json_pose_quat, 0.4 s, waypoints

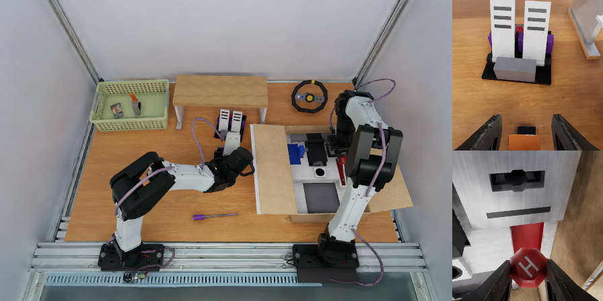R 314 -403 82, -30 -20 -93, 3 -98 20, 26. L 353 -9 82, 86 -8 -51, -9 -100 0, 40. Camera -167 3 961, 50 0 -86, 0 -100 0
{"right": {"position": [0.314, -0.403, 0.082], "rotation": [0.102, 0.983, -0.002, -0.151], "gripper": 0.026}, "left": {"position": [0.353, -0.009, 0.082], "rotation": [0.021, 0.867, -0.040, 0.496], "gripper": 0.040}}

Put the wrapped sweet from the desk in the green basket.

{"right": {"position": [0.318, -0.404, 0.060], "rotation": [0.093, 0.985, -0.003, -0.145], "gripper": 0.024}}
